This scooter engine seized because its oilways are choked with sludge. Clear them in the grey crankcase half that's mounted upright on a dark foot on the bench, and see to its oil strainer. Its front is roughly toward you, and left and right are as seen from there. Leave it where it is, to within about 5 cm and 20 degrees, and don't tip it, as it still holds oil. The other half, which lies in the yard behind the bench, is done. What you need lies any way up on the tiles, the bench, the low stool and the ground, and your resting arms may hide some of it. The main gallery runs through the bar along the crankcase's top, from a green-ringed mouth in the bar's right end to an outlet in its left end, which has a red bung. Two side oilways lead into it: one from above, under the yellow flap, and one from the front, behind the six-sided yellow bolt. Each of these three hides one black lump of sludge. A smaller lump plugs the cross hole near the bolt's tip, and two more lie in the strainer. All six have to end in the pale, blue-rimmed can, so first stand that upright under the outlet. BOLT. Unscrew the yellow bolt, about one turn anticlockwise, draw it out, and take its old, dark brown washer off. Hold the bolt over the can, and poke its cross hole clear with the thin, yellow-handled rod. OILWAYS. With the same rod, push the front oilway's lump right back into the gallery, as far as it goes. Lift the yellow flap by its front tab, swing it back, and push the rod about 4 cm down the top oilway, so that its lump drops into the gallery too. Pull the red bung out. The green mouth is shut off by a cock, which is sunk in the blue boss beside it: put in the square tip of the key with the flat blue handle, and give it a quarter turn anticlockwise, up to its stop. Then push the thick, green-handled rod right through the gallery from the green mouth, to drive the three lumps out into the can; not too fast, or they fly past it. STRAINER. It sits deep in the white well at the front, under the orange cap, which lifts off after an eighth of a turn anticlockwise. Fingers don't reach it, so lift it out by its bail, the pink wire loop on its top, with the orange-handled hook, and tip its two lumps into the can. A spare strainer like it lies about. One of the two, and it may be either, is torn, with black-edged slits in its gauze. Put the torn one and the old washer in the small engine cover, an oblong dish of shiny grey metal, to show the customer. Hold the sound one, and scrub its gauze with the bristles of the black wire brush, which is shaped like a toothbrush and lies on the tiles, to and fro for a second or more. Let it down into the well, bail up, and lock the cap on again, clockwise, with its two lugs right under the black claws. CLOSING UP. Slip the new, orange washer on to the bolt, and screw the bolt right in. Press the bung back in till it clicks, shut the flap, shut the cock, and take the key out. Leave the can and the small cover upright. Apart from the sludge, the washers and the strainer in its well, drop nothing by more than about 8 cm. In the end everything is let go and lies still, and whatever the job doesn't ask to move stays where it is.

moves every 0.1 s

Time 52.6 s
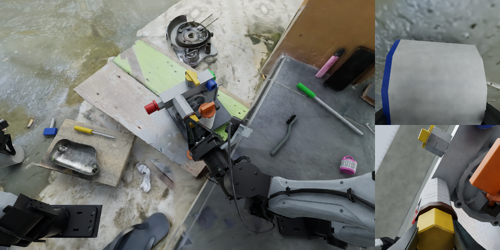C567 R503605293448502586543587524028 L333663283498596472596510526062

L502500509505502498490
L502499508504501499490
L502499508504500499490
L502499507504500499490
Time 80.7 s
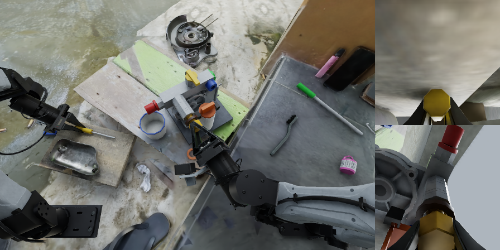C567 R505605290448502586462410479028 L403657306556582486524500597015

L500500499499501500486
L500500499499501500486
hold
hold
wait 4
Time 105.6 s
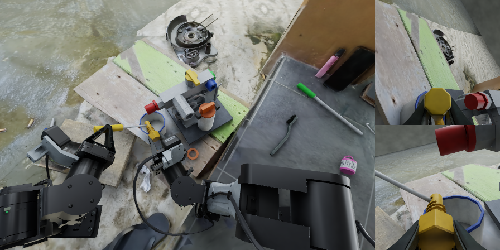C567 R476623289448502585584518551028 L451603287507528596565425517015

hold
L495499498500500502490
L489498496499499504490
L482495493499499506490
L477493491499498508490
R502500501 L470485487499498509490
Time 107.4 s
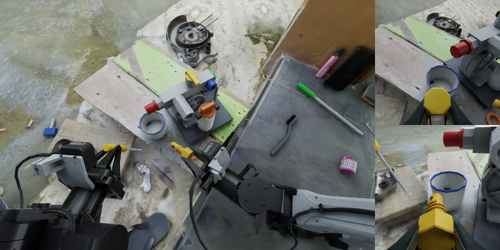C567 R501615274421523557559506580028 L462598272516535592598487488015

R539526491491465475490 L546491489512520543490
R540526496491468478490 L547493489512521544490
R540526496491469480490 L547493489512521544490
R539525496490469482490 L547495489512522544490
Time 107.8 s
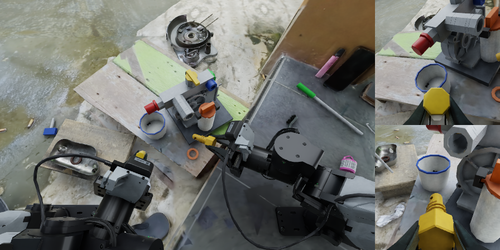C567 R517616283417538542545501589028 L477599269520536591589531468015

R537518497489470484490 L548496488512523545490
R535509499490471488490 L548497487512523545490
R536504498491471490490 L549497487513523545490
R536504504492474490490 L549497486513524544490
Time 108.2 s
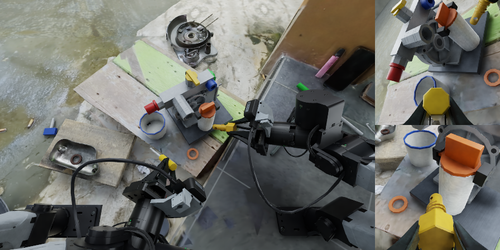C567 R531615293418551528532498595028 L492602265525538589556569455015

R536502509493476491490 L548498487513524544490
R527500505494479494490 L549498486514524544490
R520501499495482497490 L550498486515524544490
R508503487494485500490 L550499485515525543490
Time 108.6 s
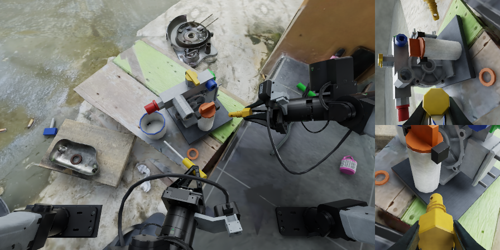C567 R541614302421558520521495598028 L505603262528541587515588454015

R501503483493489502490 L550499485515525542490
R497501484493492503490 L543498495514523538490
R496499487493495504490 L535498505514521534490
R496498490493496504490 L516497515511514524490
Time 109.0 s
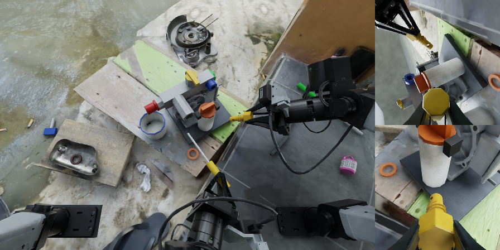C567 R542616300421560514514495599028 L519606259533543584465588468015

R495498491493497505490 L503496521507508514490
R495497492493497505490 L499495517504503506490
R496498493494497504490 L497494510503501502490
R498499494496498503490 L501487503502500498490
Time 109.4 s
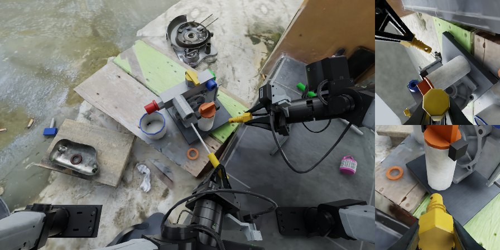C567 R541615299419558510512499599028 L519608263532544584453584474015

R499499496497499502490 L501486502502499496490
R500500498 L500487502501499496490
L500487502501499496490
L499488502501499496490
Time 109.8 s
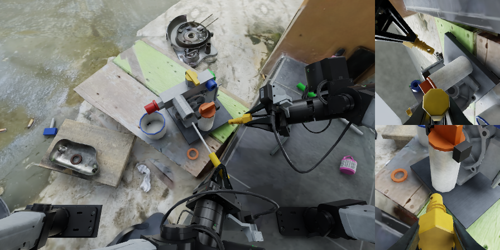C567 R541615298418557508511501599028 L519607263533543584454585474015

L499491502501499497490
L499495502
L499499502
L499500502
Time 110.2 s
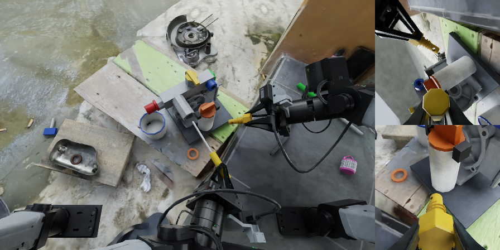C567 R541615298418557508511501599028 L520605263534543584456586474015

L499500502
L499500502
hold
hold
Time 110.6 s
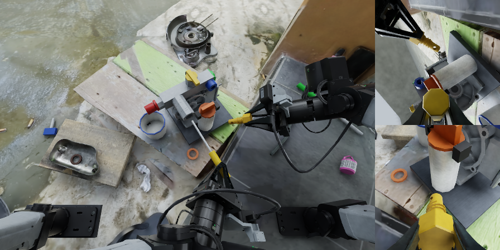C567 R541615298418557508511501599028 L519604264534542584456586475015

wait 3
L499502501
L499502502
L498502503
L498502503
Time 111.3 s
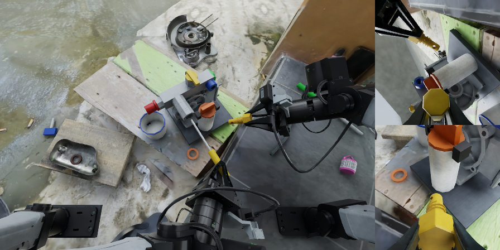C567 R541615298418557508511501599028 L519605265533542585456586475015

L498502503
L498501503
L497500504
L497499505
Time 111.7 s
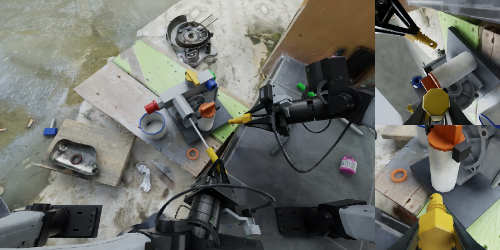C567 R541615298418557508511501599028 L518606266532542585455586475015

L497498505
L498498504
L498499504
L498500504
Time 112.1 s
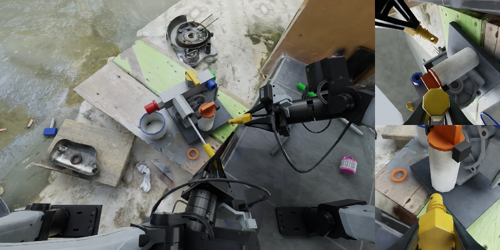C567 R541615298418557508511501599028 L516606269532541586456586475015

L499500504498502498490
L499500504498502498490
L500500503498502498490
L499500504498502499490
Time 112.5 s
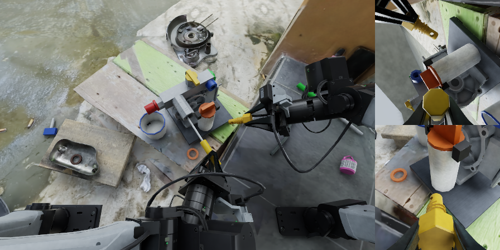C567 R541615298419557508511501599028 L515606271531540586456586476015

L499500504497503499490
L499500505497503499490
L499500504497503498490
L500500503498503498490
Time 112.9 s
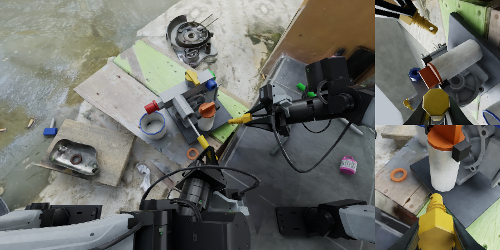C567 R541615298419557509511501599028 L513606274531541586456586475015

L500500503498503498490
L500500503498503499490
L500500505498502498490
L500500505498503498490
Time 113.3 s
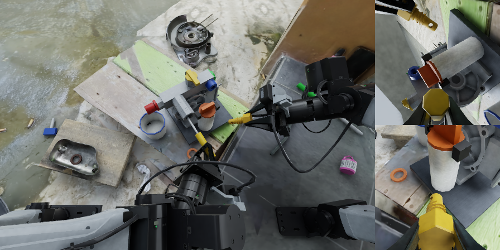C567 R541615298419557509511501599028 L512606276531541586456586475015

L499500505498502498490
L498500506498502499490
L497500506
L496500507
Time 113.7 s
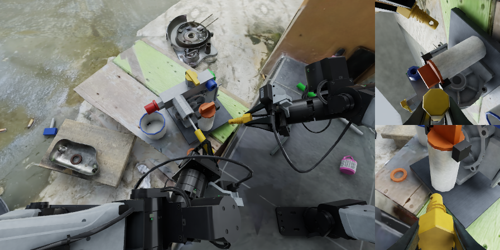C567 R541615298419557509511501599028 L511606278532541585456586475015

L496500506
L495500506
L495501506
L495501507
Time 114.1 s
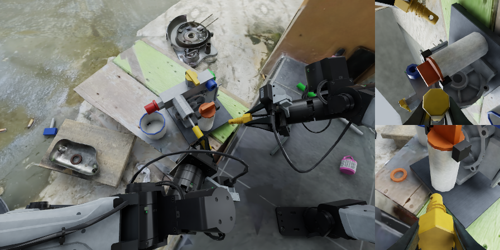C567 R541615298419557509511501599028 L510606280533541585456586475015

L495501507
L496501506
L496501506
L495501506
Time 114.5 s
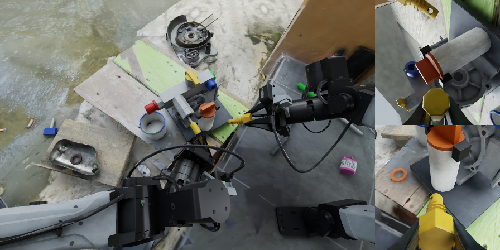C567 R541615298419557509511501599028 L508606283533541585456586475015

L495501507
L495500507
L495501507
L496501505
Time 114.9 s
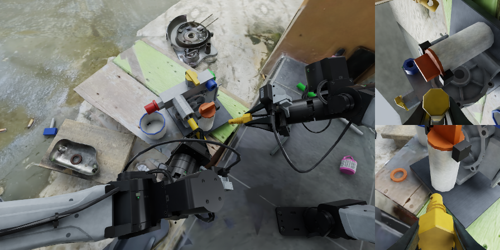C567 R541615298419557509511501599028 L507606285533541585456586475015

L498501502
L498501501
L499501501
hold
hold
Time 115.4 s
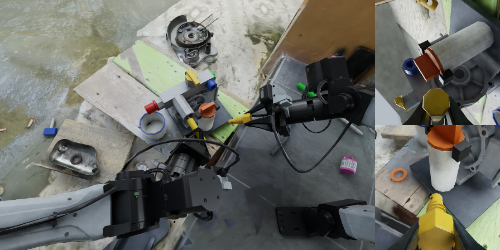C567 R541615298419557509511501599028 L507606285533542585456586475015

hold
hold
L499502501
L499502501
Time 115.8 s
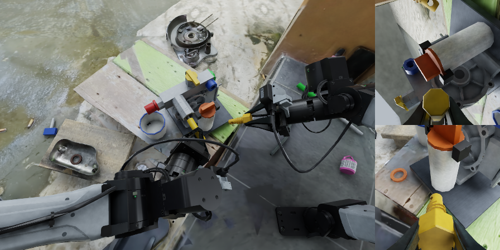C567 R541615298419557509511501599028 L507605285534542584457586475015

L499502501
L499502501
L499502501
L499502501
L499502501
L499502501
L499502501
L499502501
L500500500
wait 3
L501501494
L502502489500498502490
L509501477500498502490
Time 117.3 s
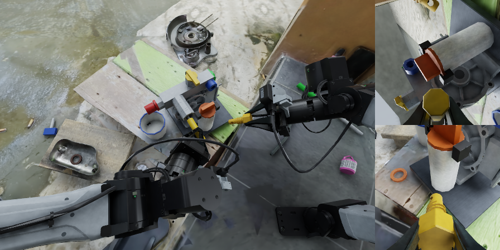C567 R541615298419557509511501599028 L507605285534542584457586474015

L515501466500498502490
L520501456501498502490
L523501450
L523499453
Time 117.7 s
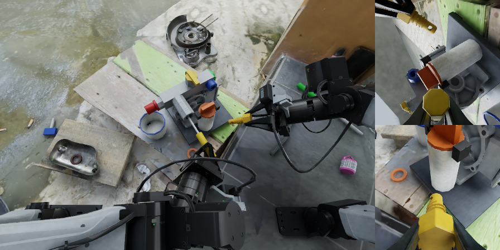C567 R541615298419557509511501599028 L512605275533543584455585473015

L523498457502499501490
L532489466502501499490
L541482475501502498490
L535477506501502496490
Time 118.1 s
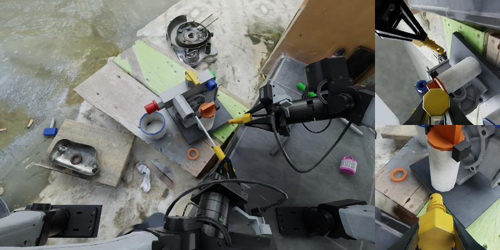C567 R541615298419557509511501599028 L523602266534543584457586473015

L525477531502503496490
L505485548502502499490
L496486551502502500490
L495487531502504500490
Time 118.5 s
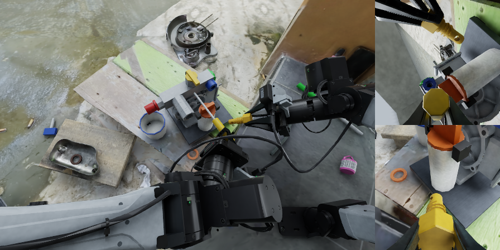C567 R541615298419557509511501599028 L521601285528544586456585471015

L499484513502506498490
L507485498502507496490
L511486494502507496490
L512485495502505495490
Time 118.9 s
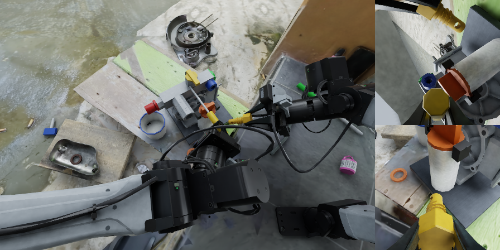C567 R541615298419557509511501599028 L519601288528544585454584471015

L513485495502505495490
L513485495502505494490
L513485495502505494490
L512485495502504494490
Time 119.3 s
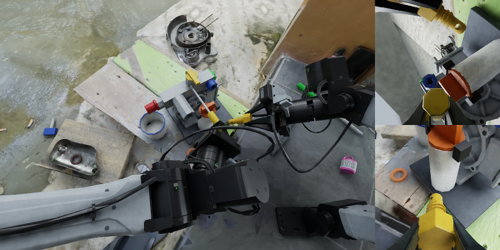C567 R541615298419557509511501599028 L519601287529544585453584472015

L511486496501503494490
L509488496501502496490
L508489497501502496490
L508489497501502496490
L509489495501502496490
L511488493501502496490
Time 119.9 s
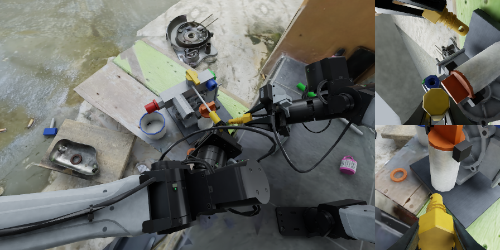C567 R541615298419557509511501599028 L520600287532544584454585473015

L512488491501502496490
L510490490501501497490
L507493489
L506496488
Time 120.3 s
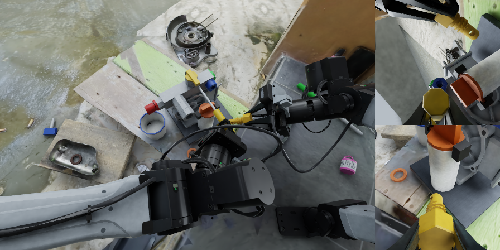C567 R541615298419557509511501599028 L522597287534542584456586475015

L506498488
L504499490
L502501492
L501502493
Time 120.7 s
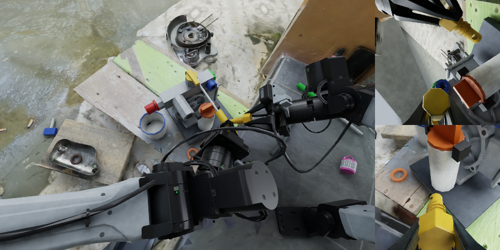C567 R541615298419557509511501599028 L523596286535542584457587475015

L501502493
L501502493
L501502494
L499504497
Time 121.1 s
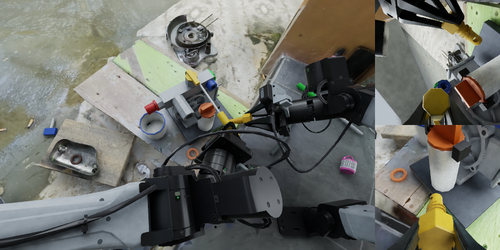C567 R541615298419557509511501599028 L524595284535541584458587475015

L498506500
L498507501
L500506500
L500505500
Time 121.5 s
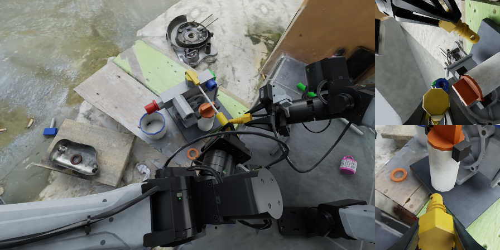C567 R541615298419557509511501599028 L523596284534541585457587475015

L501502500
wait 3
L499501503
L497503506
L495500507
L494497507
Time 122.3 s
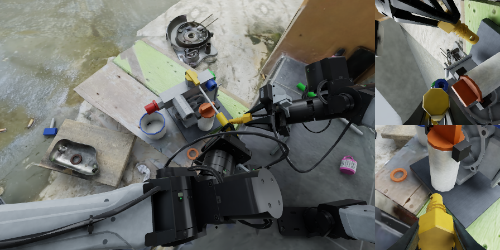C567 R541615298419557509511501599028 L524596284534541585457587475015

L493492508
L492487509
L492483509
L491479510
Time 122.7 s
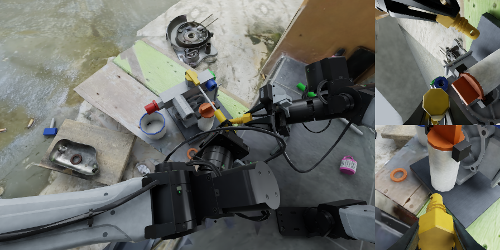C567 R541615298419557509511501599028 L522596287532542585455586474015

L490475512
L490473513500502497490
L489473515500501497490
L489475516501501497490
